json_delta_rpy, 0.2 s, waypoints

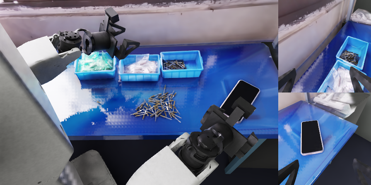R 528 -186 114, 86 12 -50, 13 -99 0, 89. L 449 238 147, 94 0 -35, 0 -100 0, 89. Camera 170 -299 704, 27 49 -83, 84 -54 -4

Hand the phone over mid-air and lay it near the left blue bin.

{"right": {"position": {"x": 68.0, "y": 39.8, "z": -11.4}, "rotation": {"roll": -1.1, "pitch": 5.2, "yaw": 6.0}}, "left": {"position": {"x": 1.8, "y": -0.8, "z": 2.8}}}
